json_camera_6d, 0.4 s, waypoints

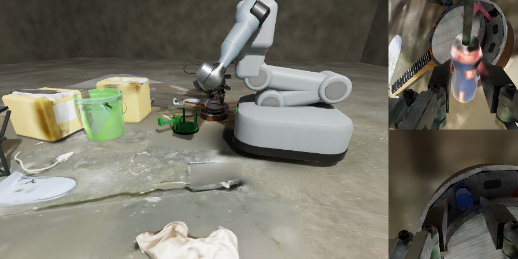R 246 -242 1780, 8 91 42, 26 38 -89, 35. L 136 -239 1511, 27 22 94, 46 82 -33, 26. Camera 603, 0 -92 -40
{"right": {"position": [0.246, -0.242, 1.780], "rotation": [0.963, -0.179, 0.201, 0.256, 0.384, -0.887], "gripper": 0.035}, "left": {"position": [0.136, -0.239, 1.511], "rotation": [0.842, -0.524, -0.125, 0.463, 0.823, -0.328], "gripper": 0.026}}

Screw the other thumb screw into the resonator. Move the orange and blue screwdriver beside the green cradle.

{"right": {"position": [0.247, -0.239, 1.782], "rotation": [0.963, -0.181, 0.200, 0.256, 0.385, -0.886], "gripper": 0.029}, "left": {"position": [0.136, -0.239, 1.511], "rotation": [0.842, -0.524, -0.126, 0.464, 0.823, -0.328], "gripper": 0.000}}
